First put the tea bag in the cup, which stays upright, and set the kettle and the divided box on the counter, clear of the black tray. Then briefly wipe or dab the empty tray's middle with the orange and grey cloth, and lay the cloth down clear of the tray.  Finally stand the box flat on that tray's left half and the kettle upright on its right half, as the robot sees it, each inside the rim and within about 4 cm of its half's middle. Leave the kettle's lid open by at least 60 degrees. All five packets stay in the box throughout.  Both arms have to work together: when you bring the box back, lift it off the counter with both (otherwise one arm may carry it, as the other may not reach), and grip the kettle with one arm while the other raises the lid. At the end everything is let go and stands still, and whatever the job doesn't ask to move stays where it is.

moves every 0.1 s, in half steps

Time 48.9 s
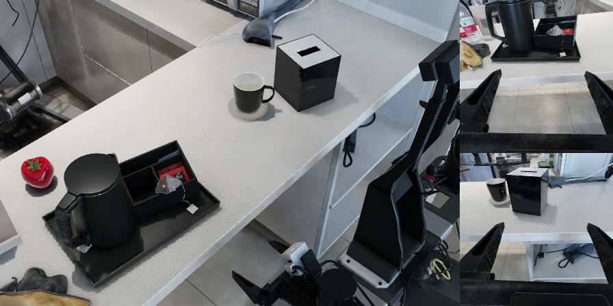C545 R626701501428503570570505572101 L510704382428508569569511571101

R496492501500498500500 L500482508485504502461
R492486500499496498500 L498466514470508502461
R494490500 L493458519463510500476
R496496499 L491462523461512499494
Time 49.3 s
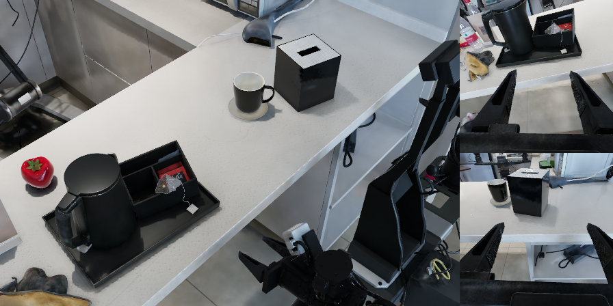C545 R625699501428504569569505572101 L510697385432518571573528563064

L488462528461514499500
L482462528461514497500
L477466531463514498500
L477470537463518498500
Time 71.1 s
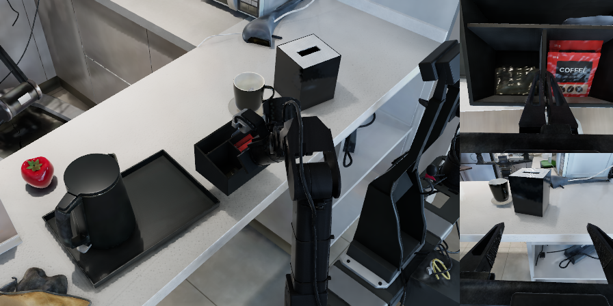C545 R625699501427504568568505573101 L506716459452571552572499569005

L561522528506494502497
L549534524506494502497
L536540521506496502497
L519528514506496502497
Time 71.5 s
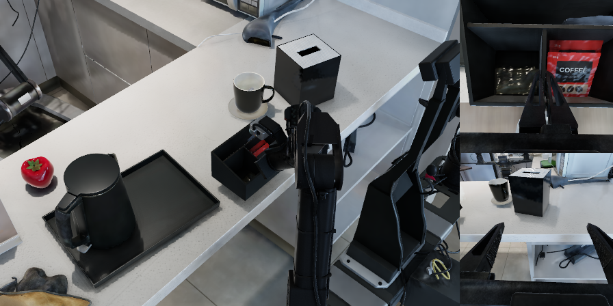C545 R625699501427504568568505573101 L516725461450571550570499572005

L507524510
L501520511506496502497
L499518510506496502497
L500512508506498502497
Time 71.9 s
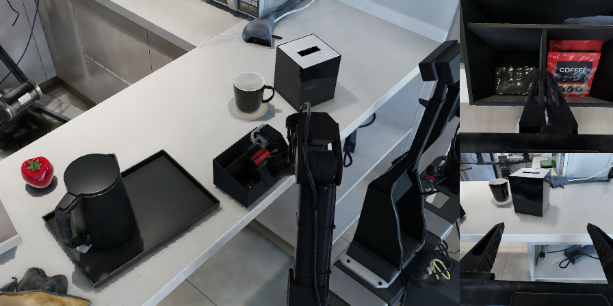C545 R625699501427504568568505573101 L517731461449571549569500572005

L500506508
L499504510504498501497
L499504510
L502508509500498500497
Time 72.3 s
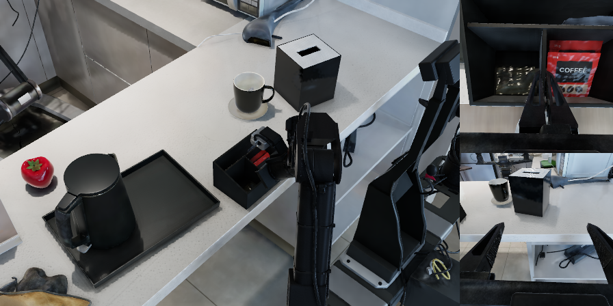C545 R625699501427504568568505573101 L517732462449571549569500572005

L502512507
L500512506
L501510504
L501508504
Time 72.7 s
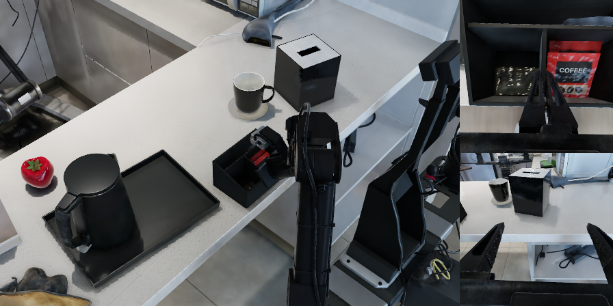C545 R625699501427504568568505573101 L517732462448570549569500573005

L503508503
L503508503
L503508503
L501508502
L501508502
L501508502
L503508503
L503508503
L503508503
L501508502
L501508502
L501508502
L501508502
L501508502498500499521
L502508501498500499521
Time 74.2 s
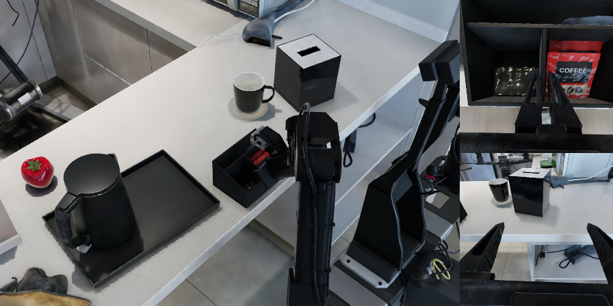C545 R625699501427504568568505573101 L516732463448570549568500573010

L502508501498500499514
hold
hold
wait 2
L516480488
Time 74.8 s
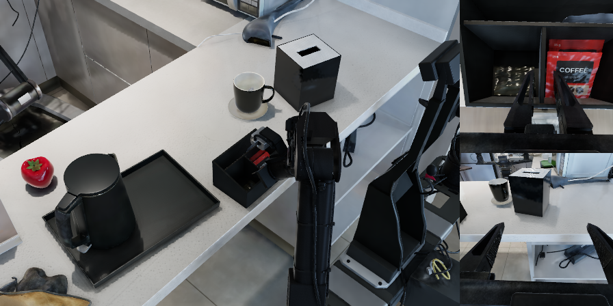C545 R625699501427504568568505573101 L517733462448571548568500573023

L527460477
L534440470
L532430468
L509432461504498501500
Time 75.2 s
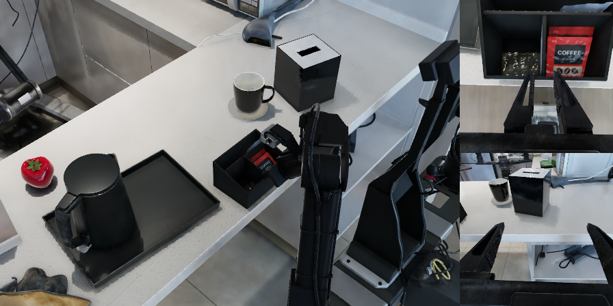C545 R625699501427504568568505573101 L522725456449572547568501573023

L487438457503498503500
L466448453503496503500
L452458449501494504500
L444468449501494504500
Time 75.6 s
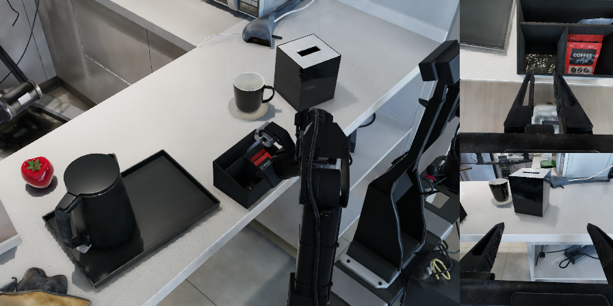C545 R625699501427504568568505573101 L516717448446571546566502575023

L443472451501496504500
L441478452501494502500
L440478454503492503500
L438482453503492505517
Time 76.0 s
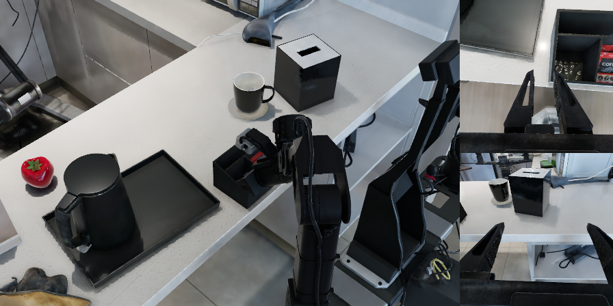C545 R625699501427504568568505573101 L505714439443570543564505577027

L438484455500492506517
L436486455500492506509
L435486457501492504500
L435488457501490504500
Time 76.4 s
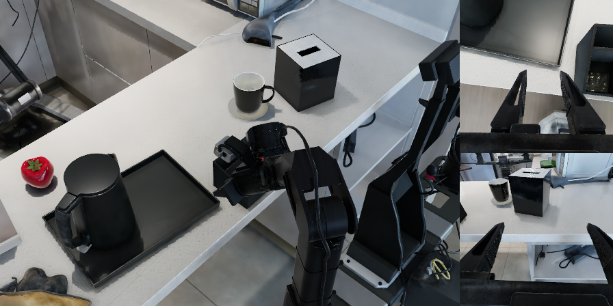C545 R625699501427504568568505573101 L493712431439568540560507579040

L435488459500488506500
L435492459500490506500
L435492459500490506500
L433492458500488508500
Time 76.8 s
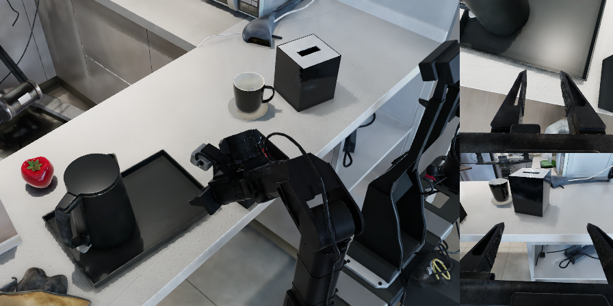C545 R625699501427504568568505573101 L482711425435566537556510582040

L432492460500490508500
L434494462498490506500
L434496462498488506500
L433498464498490506500
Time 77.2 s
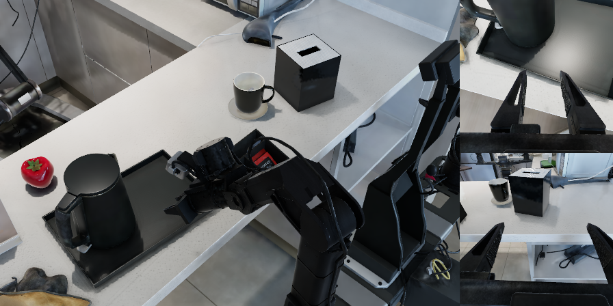C545 R625699501427504568568505573101 L467709417429563532550513586040

L431498466498490506500
L429498465498490506500
L430498468499490504500
L430500470497490503500
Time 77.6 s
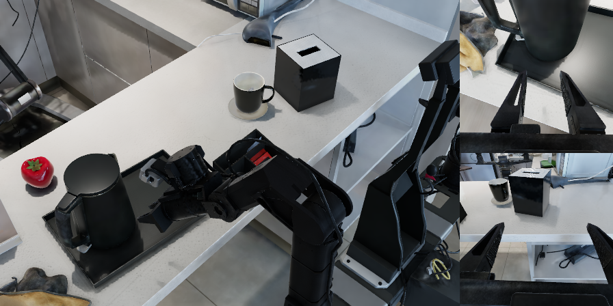C545 R625699501427504568568505573101 L454708411425560527544515588040

L429498471497492503500
L429498471497494503500
L429498471499494504500
L455500483499494502500
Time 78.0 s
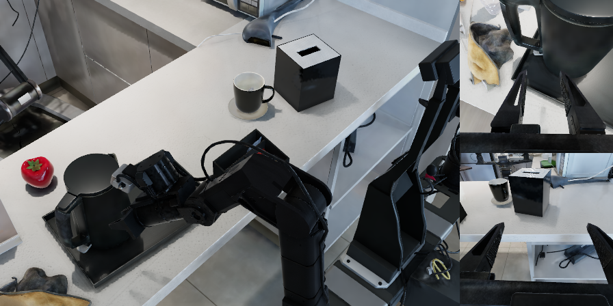C545 R625699501427504568568505573101 L441707407423559524540516590040

L461502485
L458498486498498501500
L455498483497496503500
L474502490
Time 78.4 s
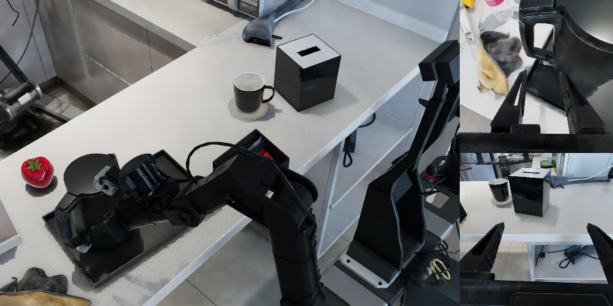C545 R625699501427504568568505573101 L434707405421557522539518591040

L479502492
L479500492498498499500
L478498490
L482500491
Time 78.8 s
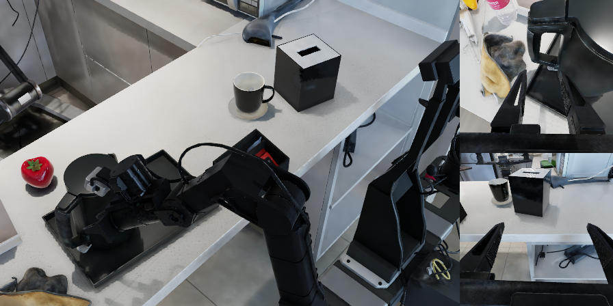C545 R625699501427504568568505573101 L430706404421557522538518591040

L484500491
L486500492499498502500
L486502492
L488502492
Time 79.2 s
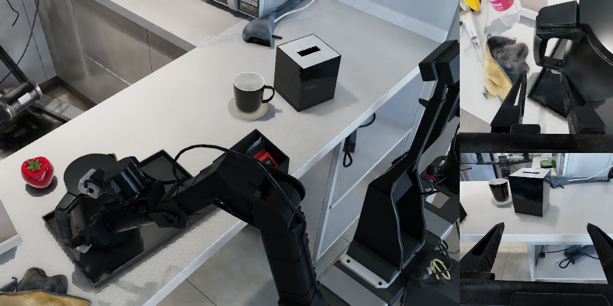C545 R625699501427504568568505573101 L428706402421557521537518591040

L491500495
L496500499
hold
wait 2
L480506503498508499500
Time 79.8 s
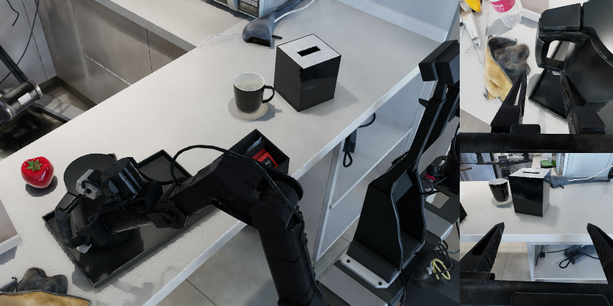C545 R625699501427504568568505573101 L426706403421557522538518591040

L462514508498516499500
L450522507498514499500
L450528507498510499500
L456530508500506500500
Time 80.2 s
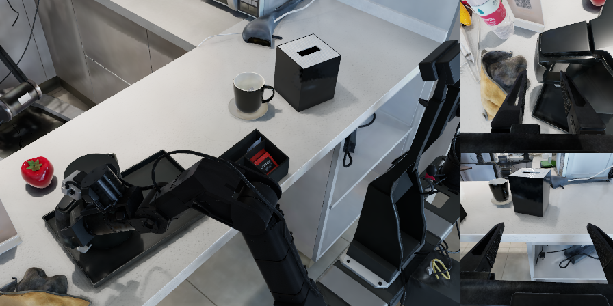C545 R625699501427504568568505573101 L419709404423557529546519587040

L460532509
L473524507
L484516504
L493506502500502500461
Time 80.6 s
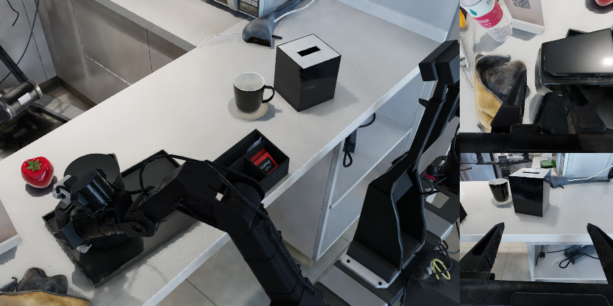C545 R625699501427504568568505573101 L414713406424557530547518586033

L496500501500502500461
L498498499500500500475
L499496498499498502482
L499496498499498502482
L499498498500498500482
L495468503501498504490
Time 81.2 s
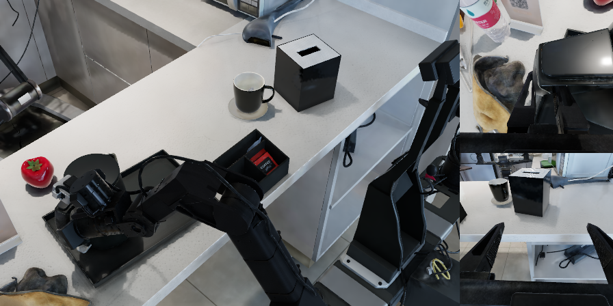C545 R625699501427504568568505573101 L414714406424558530548518586019

L494440507502500509490
L492418512504500514490
L489394516507498519490
L493372525509502521490
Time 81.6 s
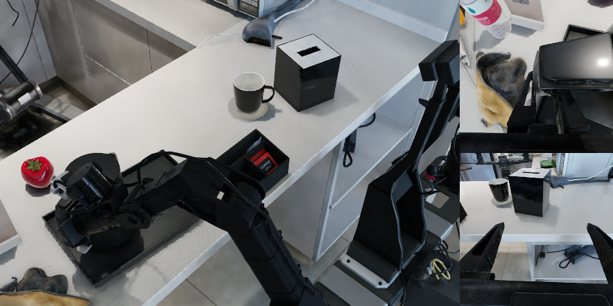C545 R625699501427504568568505573101 L414712406427562527548520585020

L496354534514506525490
L506354552516510525490
L514358566518512526490
L524374576516512523490
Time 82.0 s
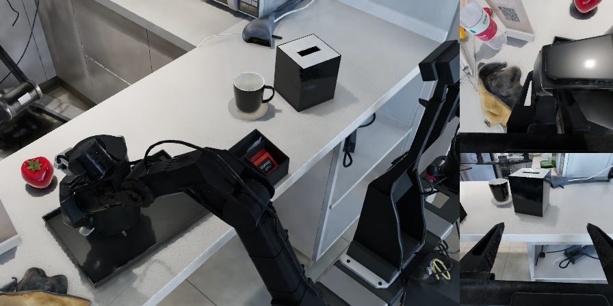C545 R625699501427504568568505573101 L417702414428562531553521582020

L528388577517512521490
L530400577517512521490
L530404577519512520490
L532406578519514520490
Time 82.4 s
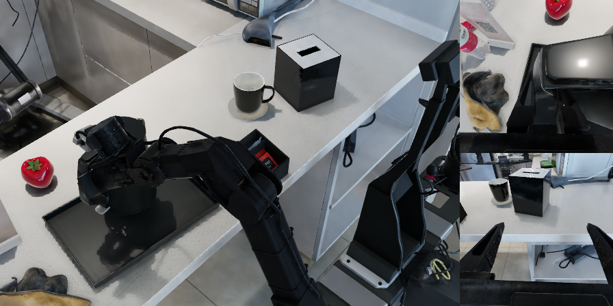C545 R625699501427504568568505573101 L425699427431562537560521577020

L532406578519516520490
L532410578520518518490
L530414577520518518490
L531418580520520518490
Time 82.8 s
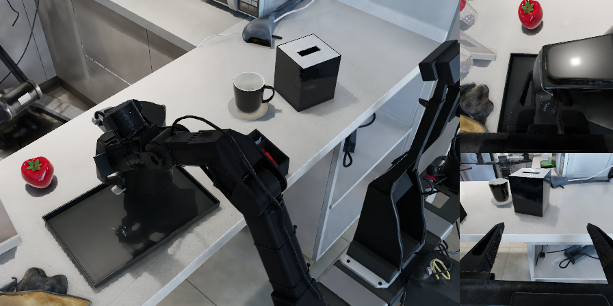C545 R625699501427504568568505573101 L432697440435561545568521570020

L533424580518522516490
L533426580521522514490
L533424580521522514490
L533424580521522514490
